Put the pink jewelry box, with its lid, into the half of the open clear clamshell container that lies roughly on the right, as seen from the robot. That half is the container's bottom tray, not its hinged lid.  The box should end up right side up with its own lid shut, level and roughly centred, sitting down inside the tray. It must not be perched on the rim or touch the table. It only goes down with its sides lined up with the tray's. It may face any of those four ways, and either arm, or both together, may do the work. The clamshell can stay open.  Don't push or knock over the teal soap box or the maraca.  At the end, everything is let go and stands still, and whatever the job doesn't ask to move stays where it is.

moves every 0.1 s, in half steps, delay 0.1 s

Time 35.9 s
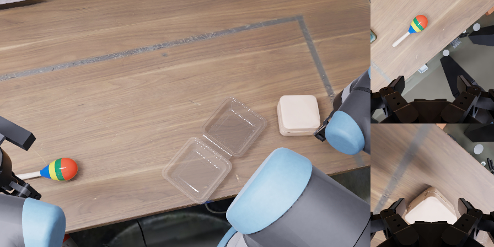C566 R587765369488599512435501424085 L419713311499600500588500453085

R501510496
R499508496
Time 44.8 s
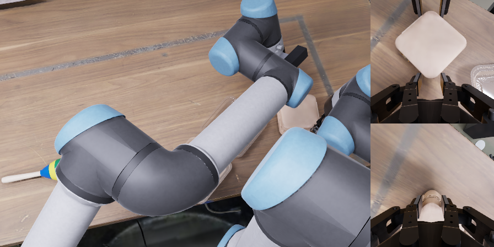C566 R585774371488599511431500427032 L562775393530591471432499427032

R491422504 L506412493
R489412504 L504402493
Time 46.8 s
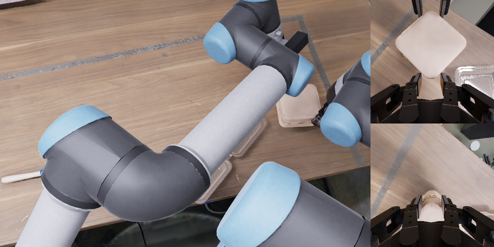C566 R582759371488599511434500425032 L558760392531591472435499424032

R468492507501482502500 L474484481500484498500
R465492508501480502500 L474484481500482498500
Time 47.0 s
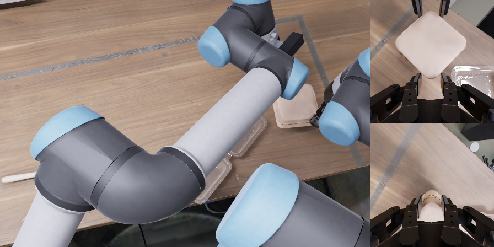C566 R580759371487599510437500423032 L555760391532591474438499422032

R463492508501478502500 L470484480500480498500
R461492507501476502500 L466484478501480496500
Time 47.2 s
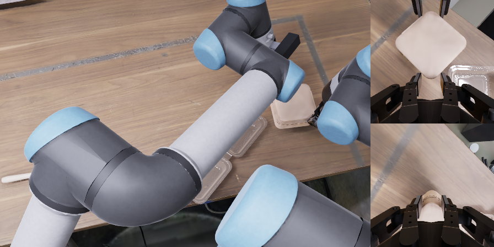C566 R579758371487599509440500420032 L553759390533591475440499420032

R466492506501482502500 L476484482501484496500
R466492506501480502500 L474484481501484496500
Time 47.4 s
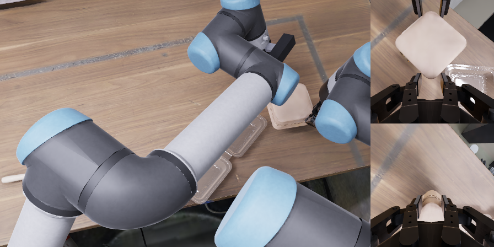C566 R577758371486599509443500418032 L551759389534591476444499417032

R463492508501480502500 L474484481500482498500
R461492507501478502500 L470484478500480498500
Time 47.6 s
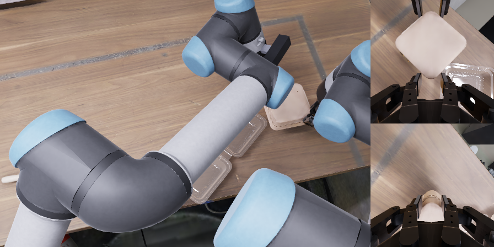C566 R576758371486599508446499416032 L549759388535591478447499415032

R459492507501476502500 L466484478500478498500
R466492506501482502500 L476484482500484498500
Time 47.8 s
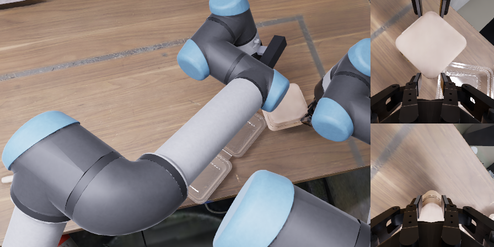C566 R574757372486599508450499414032 L547758387536591479451499413032

R464494506501480502500 L476486482500484498500
R461494507501480502500 L474486481501482496500
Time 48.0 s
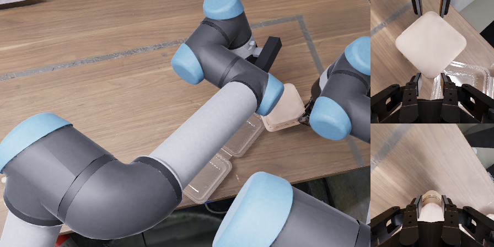C566 R573757372485599507453499412032 L545758386536591480454499411032

R459494507501478502500 L470486478501480496500
R457494506501476502500 L468486478501480496500
